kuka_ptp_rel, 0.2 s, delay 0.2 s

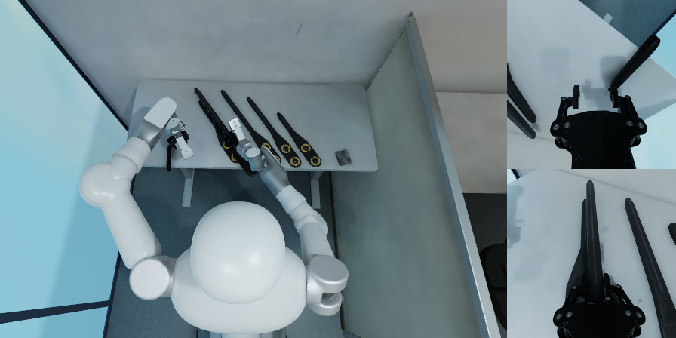R joints 47 1 -52 -59 40 32 -8, 632 103 42, 70 50 -51, 58 -82 -1, 24. L joints -106 31 130 -57 -10 -35 -66, 554 312 91, 7 5 -100, -58 82 0, 46. Camera -4 -19 1202, 38 0 -93, 5 -100 2

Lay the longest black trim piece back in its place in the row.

R: PTP_REL {A1 1.99, A2 -2.05, A3 -0.66, A4 7.61, A5 -0.54, A6 -3.87, A7 3.17}
R: GRIP(10.7)
L: GRIP(46.3)
